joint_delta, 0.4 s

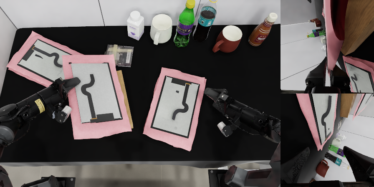R joints -33 89 -21 -88 -59 -77, 285 -266 77, 65 59 -47, 17 50 85, 100. L joints 14 77 -33 88 -55 49, 325 206 166, 64 -67 -38, -10 41 -91, 5. Camera -11 -3 857, 39 0 -92, -4 -100 -1

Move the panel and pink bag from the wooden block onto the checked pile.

R500500500500500500499 L502499498495497501495
